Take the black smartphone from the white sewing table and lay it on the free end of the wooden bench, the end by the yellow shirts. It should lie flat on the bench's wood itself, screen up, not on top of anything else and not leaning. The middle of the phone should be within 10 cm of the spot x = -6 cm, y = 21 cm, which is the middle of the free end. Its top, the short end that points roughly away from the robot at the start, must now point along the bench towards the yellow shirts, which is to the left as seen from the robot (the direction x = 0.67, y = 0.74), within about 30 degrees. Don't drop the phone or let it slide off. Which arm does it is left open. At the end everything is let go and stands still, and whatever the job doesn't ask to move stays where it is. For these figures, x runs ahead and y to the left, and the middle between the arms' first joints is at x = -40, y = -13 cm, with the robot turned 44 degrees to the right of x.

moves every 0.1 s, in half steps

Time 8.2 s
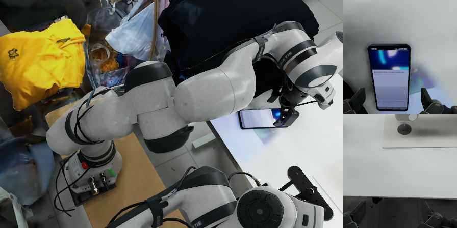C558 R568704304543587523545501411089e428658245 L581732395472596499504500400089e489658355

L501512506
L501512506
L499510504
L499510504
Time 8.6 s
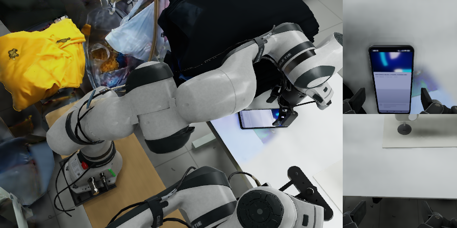C558 R568704304543587523545501411089e428658245 L581734396472596499504500400089e489658355

L499512504
L501514506
L500512503
L502512501
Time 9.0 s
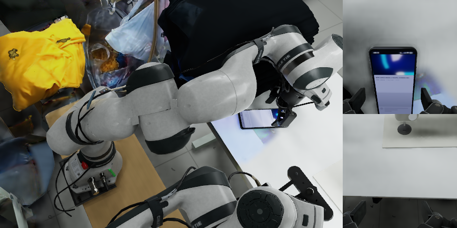C558 R568704304543587523545501411089e428658245 L581736396472596499504500400089e490659354

L502512501
L500512503
L500514500
L500514500
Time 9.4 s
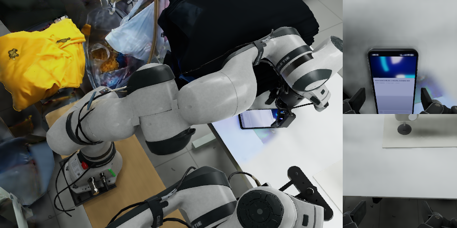C558 R568704304543587523545501411089e428658245 L581738397472596499504500400089e490659354

L500512500
L500512500
L501512498
L500512500
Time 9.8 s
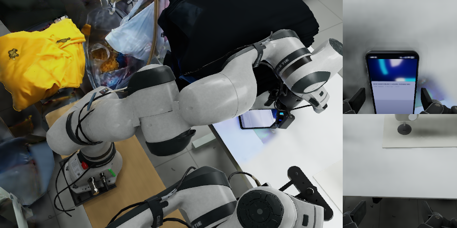C558 R568704304543587523545501411089e428658245 L581740396472596499504500400089e490659354

L500512500
L500512500
L500512500
L500512500
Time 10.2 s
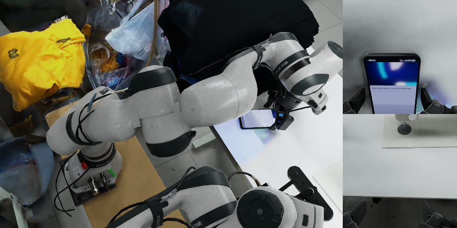C558 R568704304543587523545501411089e428658245 L581742397472596499504500400089e490660353

L500506500
hold
hold
hold
L500500500500500500473
